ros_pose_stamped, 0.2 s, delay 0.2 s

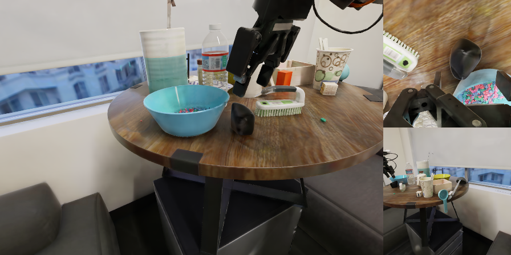R 412 220 91, 27 3 -96, -14 99 0, 69. Camera 197 490 193, 74 -48 -47, -57 -82 -6
pose: {position: {x: 0.4122, y: 0.2201, z: 0.0912}, orientation: {x: -0.067, y: 0.988, z: 0.008, w: 0.139}}
gripper: {position: 0.0693}

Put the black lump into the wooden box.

pose: {position: {x: 0.4066, y: 0.2287, z: 0.0876}, orientation: {x: -0.064, y: 0.989, z: 0.014, w: 0.136}}
gripper: {position: 0.0696}
